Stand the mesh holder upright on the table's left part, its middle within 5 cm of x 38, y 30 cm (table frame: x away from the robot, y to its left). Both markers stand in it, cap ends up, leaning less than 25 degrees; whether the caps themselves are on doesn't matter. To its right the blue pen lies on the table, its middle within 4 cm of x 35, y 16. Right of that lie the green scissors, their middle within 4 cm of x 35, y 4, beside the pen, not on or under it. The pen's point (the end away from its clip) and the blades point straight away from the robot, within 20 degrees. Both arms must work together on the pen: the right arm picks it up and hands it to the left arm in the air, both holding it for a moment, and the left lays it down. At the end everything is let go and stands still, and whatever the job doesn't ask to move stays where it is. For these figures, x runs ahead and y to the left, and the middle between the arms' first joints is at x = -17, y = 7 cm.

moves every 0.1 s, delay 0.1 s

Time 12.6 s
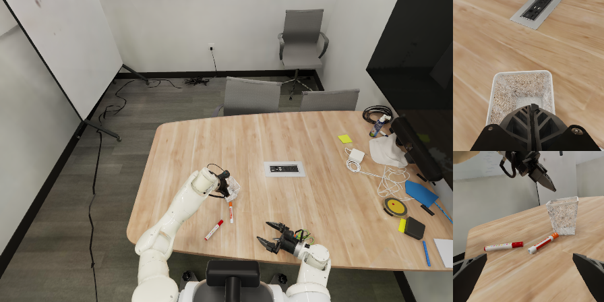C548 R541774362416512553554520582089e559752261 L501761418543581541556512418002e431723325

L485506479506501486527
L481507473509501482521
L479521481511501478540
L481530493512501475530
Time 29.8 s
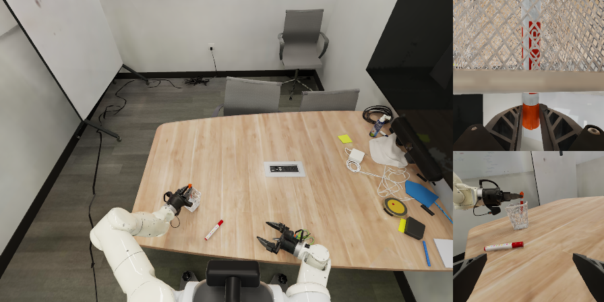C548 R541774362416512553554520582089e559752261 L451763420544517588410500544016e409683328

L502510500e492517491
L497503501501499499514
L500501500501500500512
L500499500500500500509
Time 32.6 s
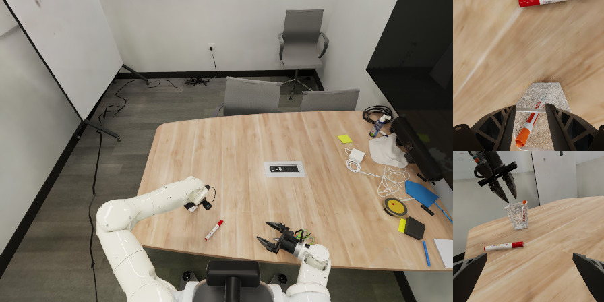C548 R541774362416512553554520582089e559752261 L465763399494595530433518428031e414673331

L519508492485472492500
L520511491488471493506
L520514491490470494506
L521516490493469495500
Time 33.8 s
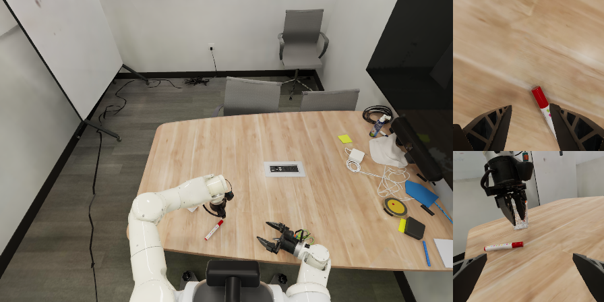C548 R541774362416512553554520582089e559752261 L490779387507600500544497410041e434680341

L503524486498457508500e531491508
L497518488498468508500e524493506
L494512491498480507500e516495504
L494505496499492504500
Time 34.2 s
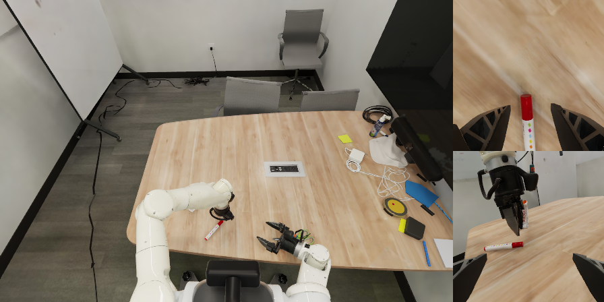C548 R541774362416512553554520582089e559752261 L493785384502600500574498432042e440678343

L498501501
hold
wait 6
L499506500
L498513500
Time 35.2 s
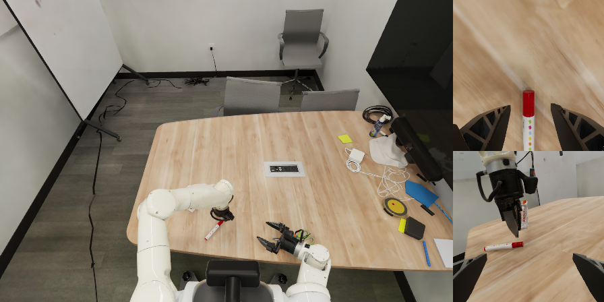C548 R541774362416512553554520582089e559752261 L492786384500600500576500436042e442677343

L498519499499499500495
L499521499499499500495e513505503
L499517499e514501503
L497512501
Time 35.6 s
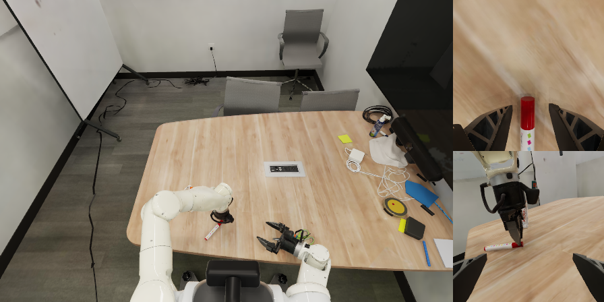C548 R541774362416512553554520582089e559752261 L492793384501600499577499436038e445681344

L499508501
L500508499
L500505499
Le505496501
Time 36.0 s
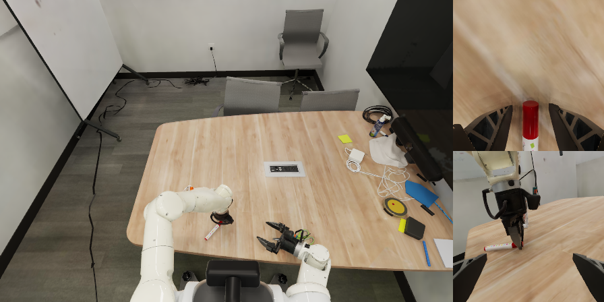C548 R541774362416512553554520582089e559752261 L491796384500600500577500436038e447682344

Le505495501
L499498502
hold
hold
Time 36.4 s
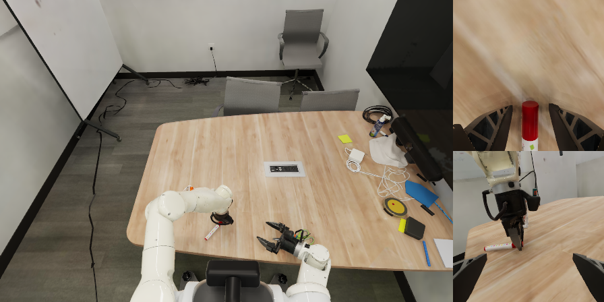C548 R541774362416512553554520582089e559752261 L491797384500600499577499436038e448681344

hold
L500499500500500500461
L500500500500500500461
L500500500500500500477
L500500499500500500483
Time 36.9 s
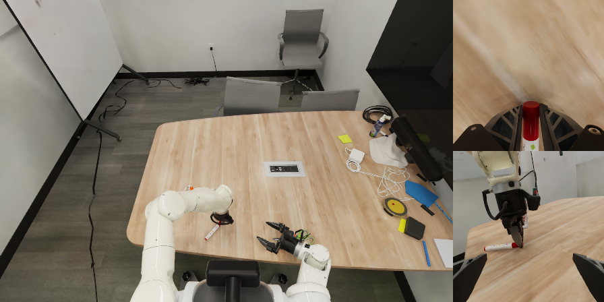C548 R541774362416512553554520582089e559752261 L491797384500600500577500436017e448681344

L500500499500500500483
L500500500500500500484
L500491501
L500481501
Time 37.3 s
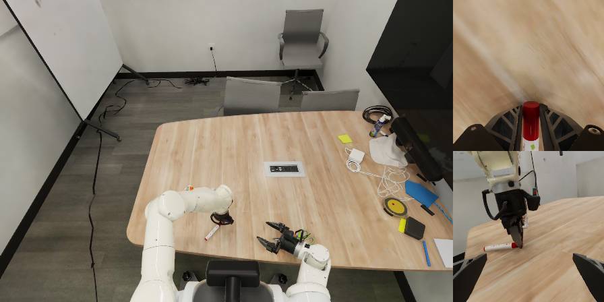C548 R541774362416512553554520582089e559752261 L491796384500600499577499436017e447679344

L495464505506501495490
L490452509512502490490
L484443514517503486490
L483440514520505483490
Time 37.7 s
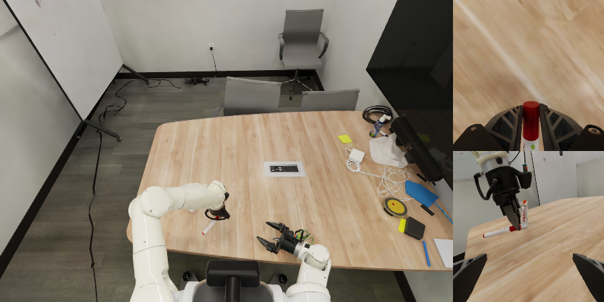C548 R541774362416512553554520582089e559752261 L488780388511599512576500434016e435669340

L481440514521504481490
L479442514521504480490
L476449516522504480490
L473454519522504480490e449522449
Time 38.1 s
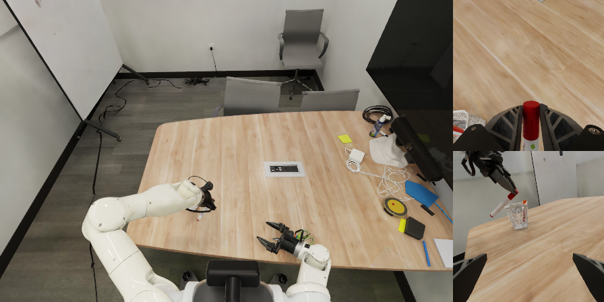C548 R541774362416512553554520582089e559752261 L481755396540583540570500429016e409662323

L470466521522504479490e460531456
L468474525523503478490
L466487523520502481490
L466494522518502483490
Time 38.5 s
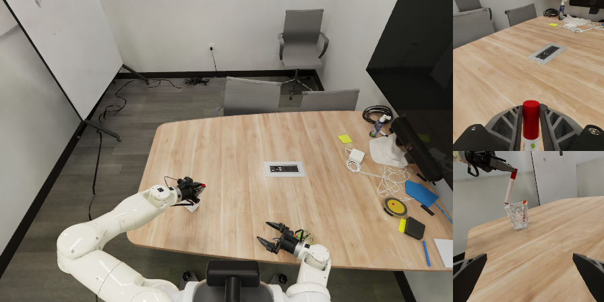C548 R541774362416512553554520582089e559752261 L470740406566548558565503424016e394671309

L474498516513502489490
L480500512509500493490
L493499506505501496490
L497503502
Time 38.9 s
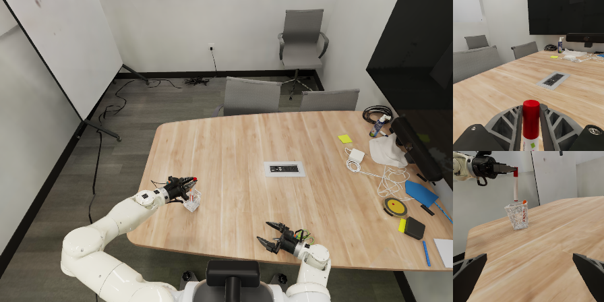C548 R541774362416512553554520582089e559752261 L461738413574526563564505423016e393677309

L501499501
hold
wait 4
L501510499
L500520499
